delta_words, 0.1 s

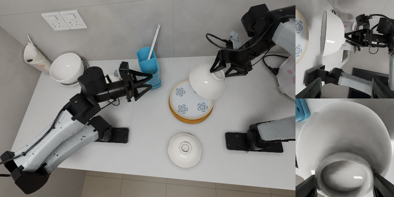R 188 546 332, -51 86 -1, 86 51 -10, 64. L -78 485 278, 93 22 30, 18 -97 16, 55. Camera 727, -15 90 40, 99 16 0

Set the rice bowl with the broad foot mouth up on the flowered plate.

R left 49 up 55 near 12 tipaway 4 ccw 4 tipleft 17 close 40 L left 14 up 49 near 12 tipaway 7 cw 6 tipright 11 open 1
